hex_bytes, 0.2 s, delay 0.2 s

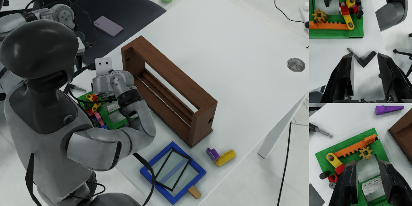R -145 981 688, -7 86 50, 99 0 14, 29. L -255 951 743, 10 82 -56, -86 -21 -46, 33. Camera 1054, 0 84 55, 100 0 0

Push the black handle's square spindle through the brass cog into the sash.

800800800800800800A3D7E583682279973598492E
